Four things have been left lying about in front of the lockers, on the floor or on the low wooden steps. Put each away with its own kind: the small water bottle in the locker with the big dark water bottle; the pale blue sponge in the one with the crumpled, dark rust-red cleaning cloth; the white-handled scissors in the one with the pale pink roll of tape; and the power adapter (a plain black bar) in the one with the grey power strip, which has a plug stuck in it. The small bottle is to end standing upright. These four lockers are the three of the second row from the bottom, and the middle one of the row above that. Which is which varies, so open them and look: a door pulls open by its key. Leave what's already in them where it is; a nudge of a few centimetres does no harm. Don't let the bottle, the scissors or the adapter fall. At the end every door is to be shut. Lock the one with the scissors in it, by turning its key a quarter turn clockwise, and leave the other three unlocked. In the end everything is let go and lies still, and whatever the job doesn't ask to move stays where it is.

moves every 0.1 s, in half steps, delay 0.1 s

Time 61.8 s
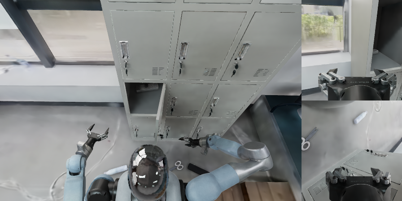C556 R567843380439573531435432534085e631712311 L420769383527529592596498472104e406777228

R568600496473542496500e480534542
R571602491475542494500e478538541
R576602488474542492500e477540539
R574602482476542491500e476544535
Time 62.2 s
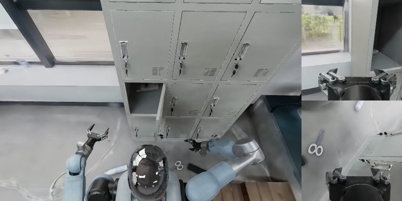C556 R581863380452581534450443565085e627719319 L420769383527529592596498472104e406777228

R577600479478542490500e473548534
R574600469478540490500e473550532
R575596467480538490500e473552528
R570592464482538489500e472554524
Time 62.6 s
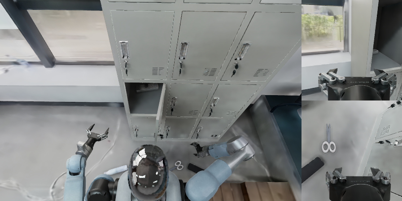C556 R598885376470589534474458587085e621730326 L420769383527529592596498472104e406777228

R568590458481538487500e473554520
R561586455482536489500e471556516
R558580453484534489500e471554514
R555574450484532489500e472554509
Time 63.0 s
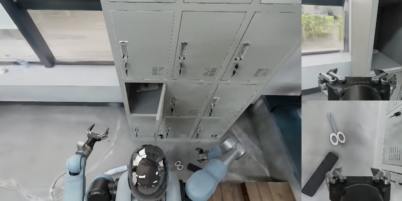C556 R609899369484594530494469595085e616739329 L420769383527529592596498472104e406777228

R546570449486532490500e473552507
R541566451489530491500e472552503
R535562446489528491500e473550501
R532556449489526493500e474548498
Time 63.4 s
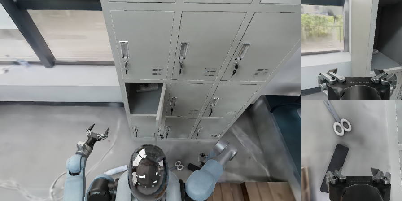C556 R617912360496597525515476596085e610750330 L420769383527529592596498472104e406777228

R524550450490524495500e475544496
R520546453492524494500e477542495
R515542455492522494500e477538495
R509538457492518494500e479536494
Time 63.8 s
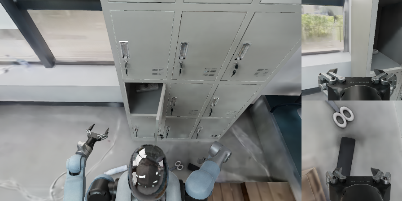C556 R621922351503598519532481593085e605758330 L420769383527529592596498472104e406777228

R508534461494516496500e483532493
R506528466495514497500e485528492
R505524469495512497500e487522494
R503518478497508497500e490518495
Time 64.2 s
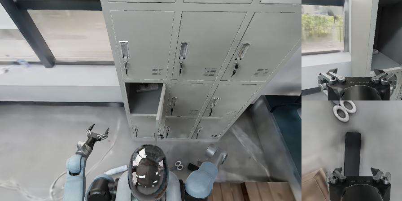C556 R623927346508598516542483589085e602763329 L420769383527529592596498472104e406777228

R500514481497506499500e492514494
R501508485e495508497
R501504491e497504499
R500504494
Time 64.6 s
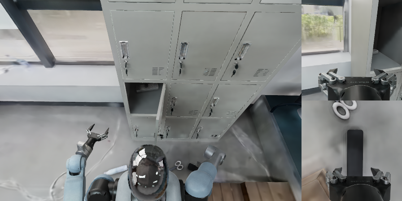C556 R623929343509599515544483588085e601765328 L420769383527529592596498472104e406777228

R499502496
R498502494
R498502494
R498502494
R498502494
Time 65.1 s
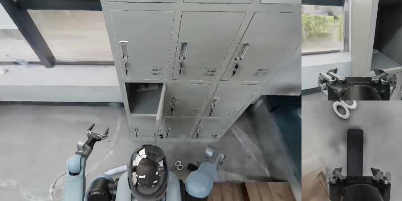C556 R623929343509599514544483588085e601765328 L420769383527529592596498472104e406777228

hold
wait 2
R497512503
R496522508
R497524511
